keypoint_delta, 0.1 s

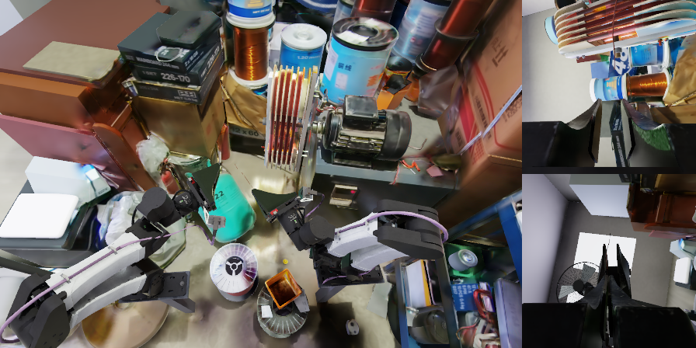R -11 652 373, -54 -25 80, -21 97 16, 1. L -125 623 427, 82 -6 57, -8 97 22, 24. Camera 1396, 0 83 55, 100 0 0

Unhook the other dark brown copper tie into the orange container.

R497532487465536484475528483 L483503486505500493504509496
